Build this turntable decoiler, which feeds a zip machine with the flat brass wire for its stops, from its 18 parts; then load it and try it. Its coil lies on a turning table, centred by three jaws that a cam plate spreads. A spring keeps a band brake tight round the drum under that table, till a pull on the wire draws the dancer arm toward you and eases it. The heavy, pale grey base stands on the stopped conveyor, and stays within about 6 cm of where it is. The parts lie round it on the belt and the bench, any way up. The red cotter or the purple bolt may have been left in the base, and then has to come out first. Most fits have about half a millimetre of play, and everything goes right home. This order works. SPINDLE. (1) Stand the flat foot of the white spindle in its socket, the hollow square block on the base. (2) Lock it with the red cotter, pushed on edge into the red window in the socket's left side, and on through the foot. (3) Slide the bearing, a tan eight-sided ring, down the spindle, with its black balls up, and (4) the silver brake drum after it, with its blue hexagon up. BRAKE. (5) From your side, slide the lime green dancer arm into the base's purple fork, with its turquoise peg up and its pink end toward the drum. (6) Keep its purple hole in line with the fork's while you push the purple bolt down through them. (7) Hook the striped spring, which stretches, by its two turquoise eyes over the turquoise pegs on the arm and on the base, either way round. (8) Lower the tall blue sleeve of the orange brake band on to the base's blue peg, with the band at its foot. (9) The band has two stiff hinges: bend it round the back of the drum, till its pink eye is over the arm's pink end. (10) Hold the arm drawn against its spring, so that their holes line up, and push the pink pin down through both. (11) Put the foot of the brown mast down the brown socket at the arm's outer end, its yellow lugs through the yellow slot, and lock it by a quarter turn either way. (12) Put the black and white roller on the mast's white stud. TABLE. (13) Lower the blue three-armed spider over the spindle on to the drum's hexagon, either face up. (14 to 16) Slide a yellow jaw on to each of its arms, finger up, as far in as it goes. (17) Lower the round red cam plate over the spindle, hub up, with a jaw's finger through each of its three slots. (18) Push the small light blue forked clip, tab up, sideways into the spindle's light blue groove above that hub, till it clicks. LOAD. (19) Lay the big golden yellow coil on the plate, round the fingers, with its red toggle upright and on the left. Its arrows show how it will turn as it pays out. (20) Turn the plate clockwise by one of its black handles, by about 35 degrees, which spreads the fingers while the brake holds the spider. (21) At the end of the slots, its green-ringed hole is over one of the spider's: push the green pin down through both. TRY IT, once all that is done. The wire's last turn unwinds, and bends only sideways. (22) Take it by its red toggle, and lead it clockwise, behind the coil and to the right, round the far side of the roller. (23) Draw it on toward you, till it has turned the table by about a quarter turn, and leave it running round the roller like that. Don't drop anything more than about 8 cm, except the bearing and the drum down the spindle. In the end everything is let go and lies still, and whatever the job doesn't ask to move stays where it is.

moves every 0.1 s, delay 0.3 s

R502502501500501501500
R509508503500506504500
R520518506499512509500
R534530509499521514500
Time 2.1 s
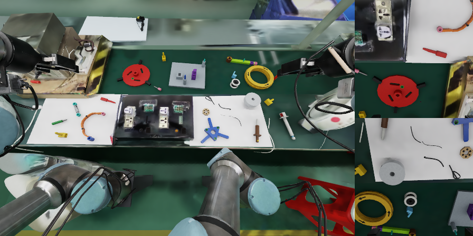C568 R592590325499589546400499499087 L409589327499588548400499500087

R547542510498529520500
R560554510498538526500
R571564507498546531500
R580573501499553536500
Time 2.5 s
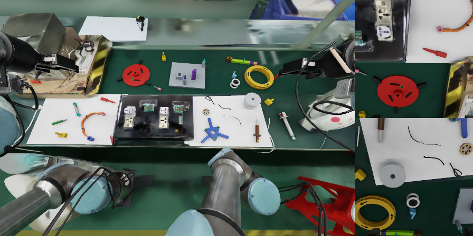C568 R596594326497589545401493508087 L409589327499588548400499500087

R586580494499558540500
R589585486500563544500
R590588477501566547500
R587589469502568549500
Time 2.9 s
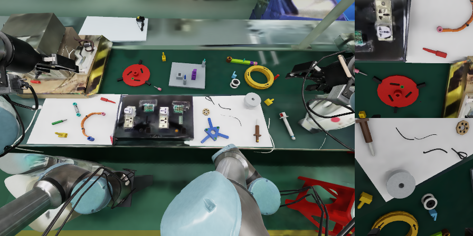C568 R612608328492589546414470542087 L409589327499588548400499500087

R583587461503569550500
R576584456504569550500
R568579452505567550500
R560573450506565548500
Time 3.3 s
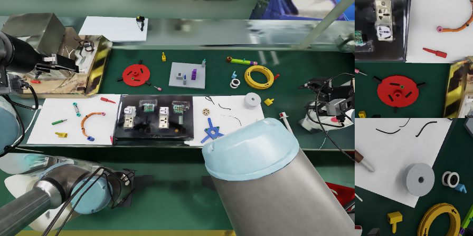C568 R634629324485584552464446576087 L409589327499588548400499500087

R551566450508561546500
R543558453508555542500
R535549457509549538500
R528540462508542533500
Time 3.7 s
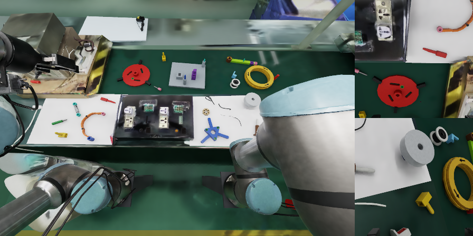C568 R651649313485576564533443575087 L409589327499588548400499500087

R521531469507534527500
R514522478506524519500
R509514486504515512500
R505508492503509507500
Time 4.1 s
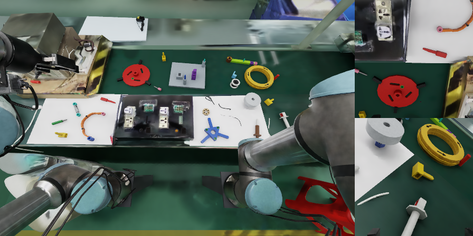C568 R660661303491567574577458548087 L409589327499588548400499500087

R502504496501505504500
R501502498501502502500
hold
hold
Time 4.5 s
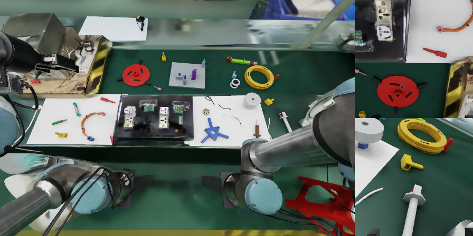C568 R663665299495563577588467533087 L409589327499588548400499500087

hold
hold
hold
R501503503500501501500
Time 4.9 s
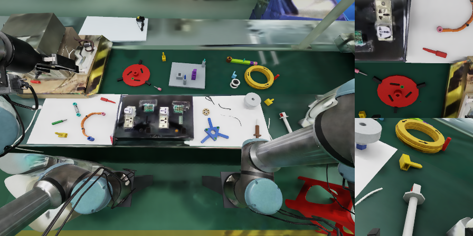C568 R663666298495563578589468532087 L409589327499588548400499500087

R502511511500504503500
R502521521501508506500
R499529530502510508500
R496531535503511510500
R494526531503510509500
R494518523502507506500
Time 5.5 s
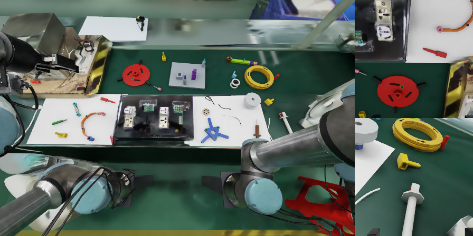C568 R664668300496562578591470529087 L409589327499588548400499500087

R496511515501504504500
R497505508
R498502504
R499501502
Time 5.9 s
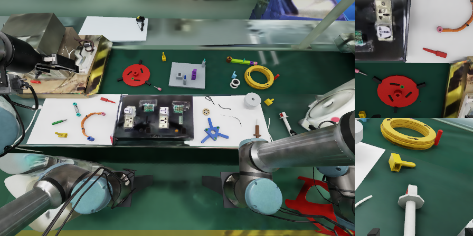C568 R663674308498560580595476521087 L409589327499588548400499500087

hold
hold
hold
hold
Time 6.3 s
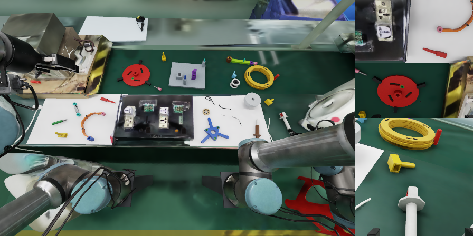C568 R663675309498560580595477520087 L409589327499588548400499500087

hold
R499505500500500500460
R499510501500500500460
R498514501500500500460
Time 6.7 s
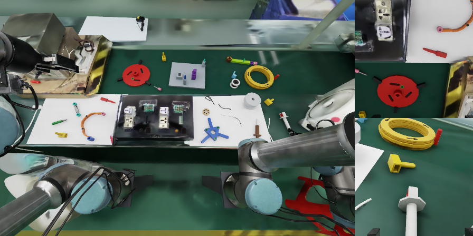C568 R662675309498560580595477520087 L409589327499588548400499500087

R498516501
R498516501500501500460
R498515501500501500468
R498513501500501500481
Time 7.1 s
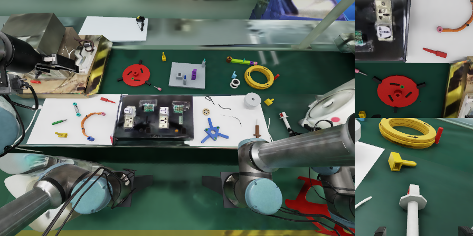C568 R662677309498560580595477520069 L409589327499588548400499500087

R498512501500501500482
R498510503501500501490
R499509504
R499507505
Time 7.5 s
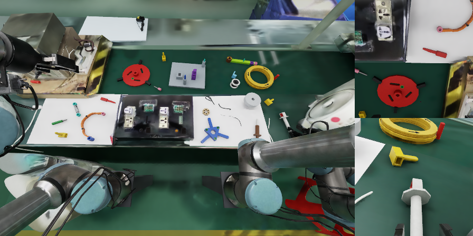C568 R662681309499560580595477519036 L409589327499588548400499500087

R500506505
R500505505
R500505505
R501504504
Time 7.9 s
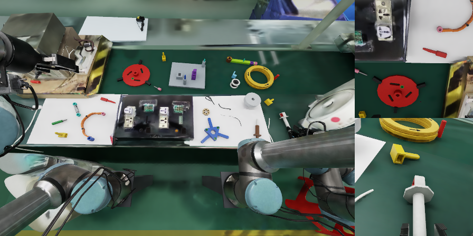C568 R661683310498560580596478519030 L409589327499588548400499500087

R501504504
R501503503
R500503503
R501503503
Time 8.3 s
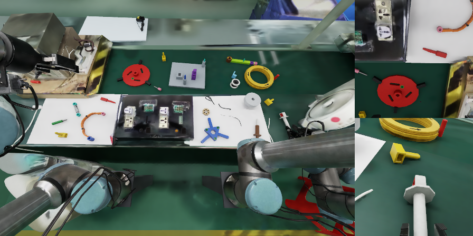C568 R661685311498560580596478519030 L409589327499588548400499500087

R501503503
R500503503
R500502503
R500502503
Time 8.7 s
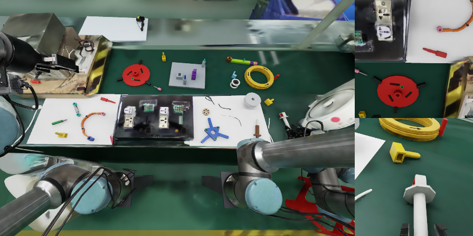C568 R661685312498560580596478519030 L409589327499588548400499500087

R500502503
R500503503
R500503503
R500502502500500500470
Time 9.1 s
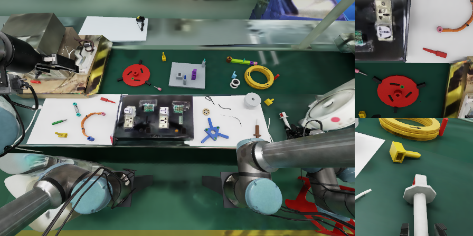C568 R661686313498560580596478519030 L409589327499588548400499500087

R500501502500500500470
R501501501500500500470
hold
R501500500500500500481
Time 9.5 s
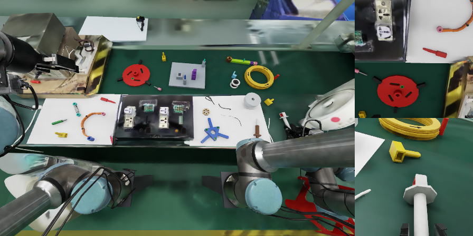C568 R661687314498560580596478519030 L409589327499588548400499500087

R501500500500500500484
R501500500499500500484
R500500499499500500484
hold
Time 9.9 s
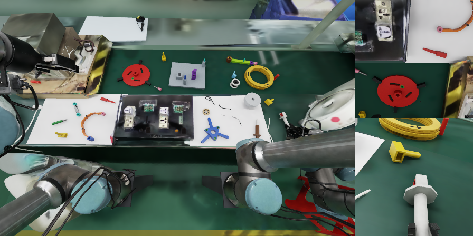C568 R661687314498560580596478519016 L409589327499588548400499500087

hold
hold
hold
hold
hold
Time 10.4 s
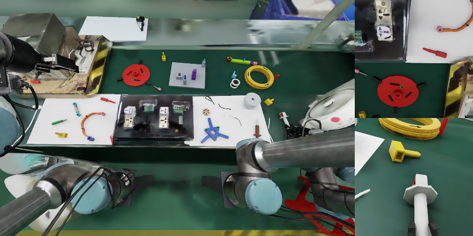C568 R661687314498560580596478519016 L409589327499588548400499500087

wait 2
R500494500
R500488500
R500483501
R501479501
R502476501
R501480501
R501480501
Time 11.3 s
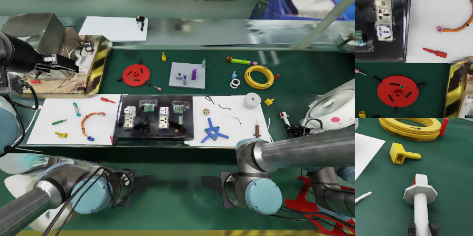C568 R661685314498560580596478519016 L409589327499588548400499500087

R501479501
R501477501
R501477501
R501476500
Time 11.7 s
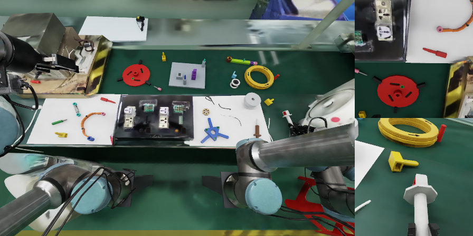C568 R661680314498560580596478519016 L409589327499588548400499500087

R501475500
R501475500
R501474500
R501474501
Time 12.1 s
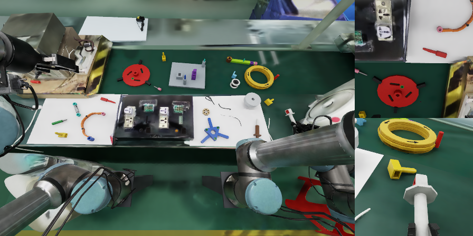C568 R661675314498560580596478519016 L409589327499588548400499500087

R502480501
R502480501
R501479501
R501479501
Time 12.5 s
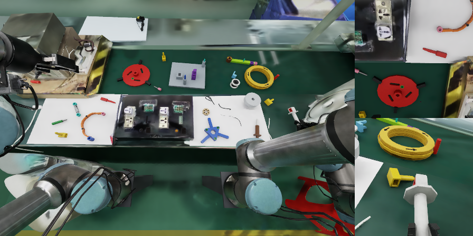C568 R661669314498560580596478519016 L409589327499588548400499500087

R501483501
R501488501
R501492500
R501495500
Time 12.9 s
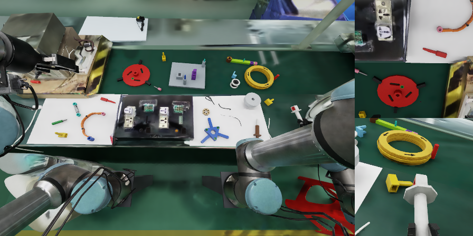C568 R661664314498560580596478519016 L409589327499588548400499500087

R501497500
hold
hold
hold
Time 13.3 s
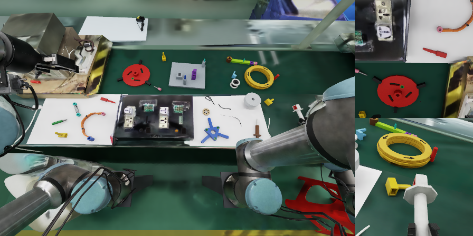C568 R661662314498560580596478519016 L409589327499588548400499500087

hold
hold
hold
hold
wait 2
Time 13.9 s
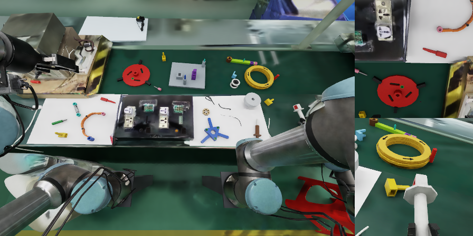C568 R661661314498560580596478519016 L409589327499588548400499500087

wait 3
R494499505499497497490
R478496517496489488490
R455491533492477476490
R431484548488465463490
R410477557486455452490
R397470558487450445490
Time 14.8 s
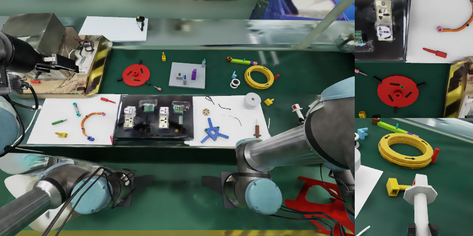C568 R659662315497561579594475523016 L409589327499588548400499500087

R394466553490450443490
R403465543494455447490
R423470531497465458490
R448478519499476472490
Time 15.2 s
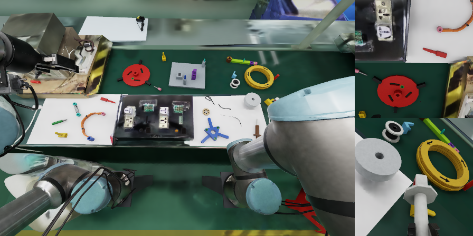C568 R640657328496571570567450555016 L409589327499588548400499500087

R469486510499486483490
R484492505500493491490
R492496502500496496490
R496497501
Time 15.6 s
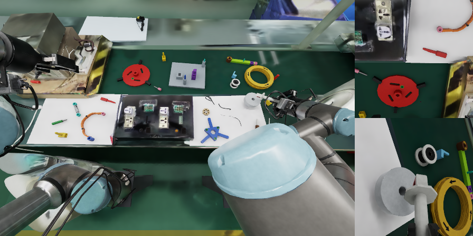C568 R620650336501574567525435572016 L409589327499588548400499500087

R498498501
hold
hold
hold
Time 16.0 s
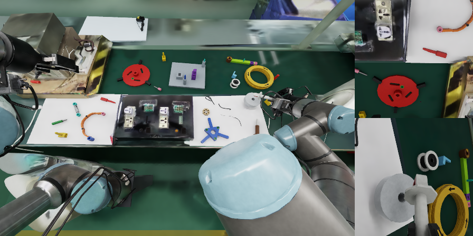C568 R617649337502574567518434573016 L409589327499588548400499500087

hold
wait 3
R500500502499499499490
R497499508498495496490
R491497518497489492490
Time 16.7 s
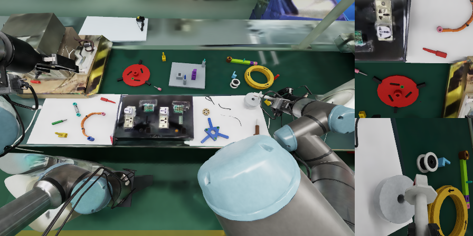C568 R617648337501574567517434573016 L409589327499588548400499500087

R484494530495481486490
R474491545494474481490
R464489559493466476490
R450488574494460471490
R435488586494455467490
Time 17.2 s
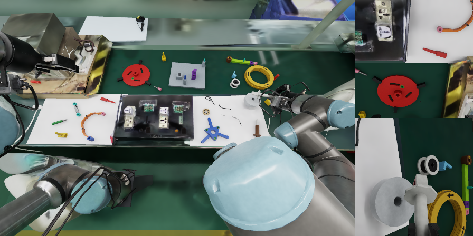C568 R615648341500576565508435575016 L409589327499588548400499500087

R417489596496451464490
R430492576498462472490
R415493580499460471490
R397495581501459470490
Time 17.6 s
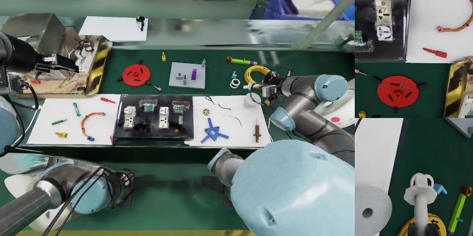C568 R604645357498579561469441575016 L409589327499588548400499500087

R414496564501467476490
R394497567503464474490
R377498564505463473490
R398499550504470479490
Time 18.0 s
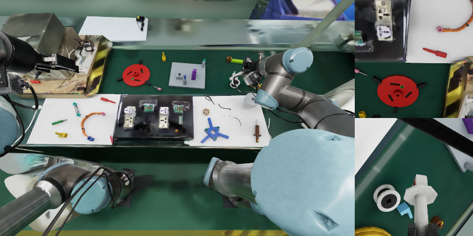C568 R584643377497581559433455558016 L409589327499588548400499500087

R382500547506469477490
R373501540507469477490
R398502529506475482490
R391502524506475482490
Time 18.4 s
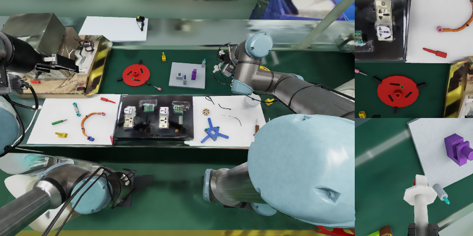C568 R559642392496580561411470534016 L409589327499588548400499500087

R395503517506477484490
R401503512506479486490
R419503508505483489490
R444502504504489492490
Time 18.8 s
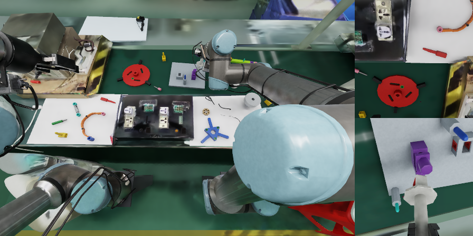C568 R532642400495577564402484512016 L409589327499588548400499500087

R467502502502493495490
R483501501501497497490
R492501500
R496501500
